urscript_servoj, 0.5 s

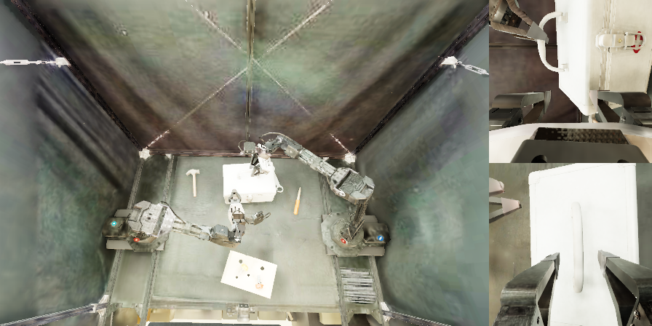R joints -43 19 -11 37 71 -52, 245 -22 205, -28 53 -80, 96 9 -27, 42. L joints -10 22 6 65 88 -31, 131 53 190, 93 3 -38, -38 -1 -93, 55. Camera -175 8 1137, 44 0 -90, 2 -100 1
servoj([-0.7561, 0.3245, -0.1877, 0.6423, 1.2477, -0.9162]) # right
rq_move(60) # right
servoj([-0.1680, 0.3926, 0.1020, 1.1312, 1.5408, -0.5412]) # left
rq_move(0) # left

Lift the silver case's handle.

servoj([-0.7561, 0.3254, -0.1877, 0.6405, 1.2487, -0.9127]) # right
rq_move(255) # right
